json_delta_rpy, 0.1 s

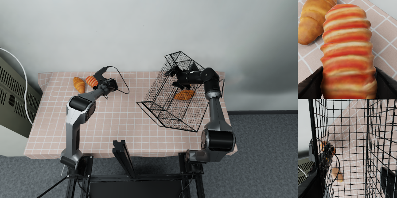R 350 -182 294, 45 61 -65, -31 -58 -75, 67. L 469 239 65, 47 52 -72, 72 -69 -2, 57. Camera -172 -42 1003, 50 -3 -87, -3 -100 2

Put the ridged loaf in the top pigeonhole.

{"right": {"position": {"x": 3.5, "y": 3.8, "z": 0.8}, "rotation": {"roll": 0.9, "pitch": -0.7, "yaw": -1.4}, "grip": 0.29}, "left": {"position": {"x": -2.7, "y": 8.4, "z": 5.8}, "rotation": {"roll": -0.1, "pitch": -0.1, "yaw": -0.7}, "grip": 0.16}}
